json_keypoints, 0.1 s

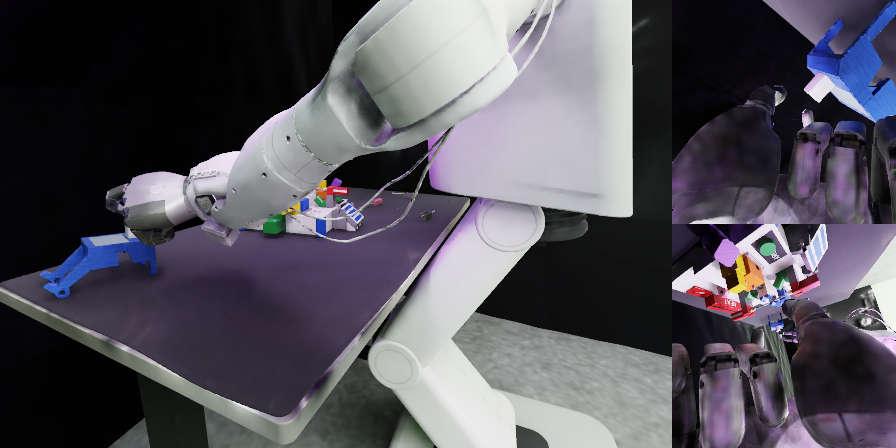R 443 -114 176, 2 57 -82, -90 -35 -26, 36, tips -41 -72 200, -38 -116 199, -18 -75 99, 1 -78 90, 19 -87 80. L 544 432 109, 83 -27 -50, 34 94 7, 33, tips -45 75 198, -43 117 198, -17 75 101, 3 76 93, 21 82 84. Camera -30 775 243, 47 -85 -26, -88 -48 0
{"right": {"points": [441.0, -181.9, 274.7, 468.8, -103.9, 183.4, 418.1, -123.4, 168.7], "thumb": [-40.6, -72.0, 200.3], "index": [-37.7, -116.0, 199.0], "middle": [-17.5, -74.6, 98.9], "ring": [1.1, -78.3, 90.5], "little": [19.4, -86.6, 80.0]}, "left": {"points": [444.8, 464.1, 168.9, 553.3, 457.3, 111.4, 534.9, 407.3, 107.5], "thumb": [-45.2, 74.9, 197.7], "index": [-43.3, 117.0, 198.2], "middle": [-16.6, 74.8, 100.8], "ring": [2.7, 75.8, 92.7], "little": [20.6, 82.5, 84.2]}}

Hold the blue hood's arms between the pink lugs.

{"right": {"points": [441.0, -181.9, 274.7, 469.6, -103.5, 183.6, 417.3, -123.6, 168.4], "index": [-37.4, -115.2, 198.8]}, "left": {"points": [440.6, 471.5, 166.6, 549.2, 469.5, 108.4, 531.8, 416.6, 104.6], "thumb": [-44.9, 75.6, 197.4], "ring": [2.8, 75.7, 92.8]}}
